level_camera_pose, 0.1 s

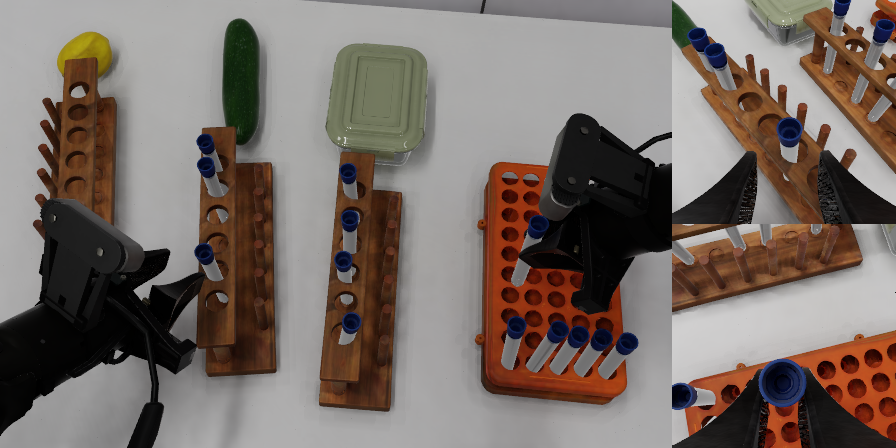R 174 598 312, -51 84 17, 33 1 94, 11. L -137 606 289, 48 58 66, 81 0 -58, 29. Camera 739, 0 87 49, 100 0 0
R543650328449584517533501594011 L466652322548558566581500442029

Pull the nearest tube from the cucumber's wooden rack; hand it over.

R543650327448584517533502594000 L467650323550555567580500441030
